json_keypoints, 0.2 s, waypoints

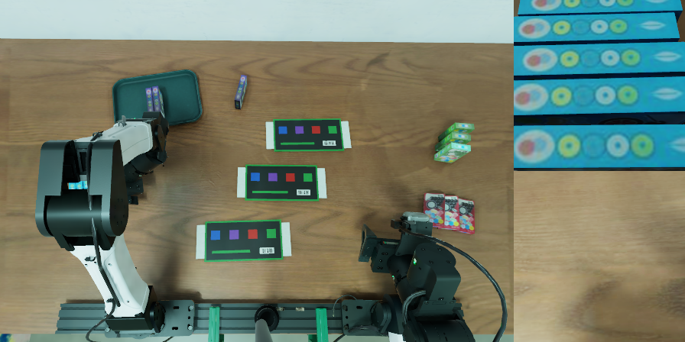R 175 -255 102, 77 -4 -64, -6 -100 0, 90. L 299 383 31, -18 75 -64, 97 23 -1, 90. Camera 65 32 799, 33 -1 -94, 0 -100 1
{"right": {"points": [82.4, -249.8, 178.0, 178.0, -200.0, 101.7, 171.4, -310.2, 101.3]}, "left": {"points": [321.3, 293.1, 107.9, 353.0, 395.3, 30.4, 245.5, 370.2, 32.0]}}

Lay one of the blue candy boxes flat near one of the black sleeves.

{"right": {"points": [82.4, -249.8, 178.0, 178.1, -200.0, 101.8, 171.4, -310.2, 101.4]}, "left": {"points": [320.7, 294.3, 111.0, 353.4, 396.6, 34.1, 246.0, 371.2, 33.9]}}
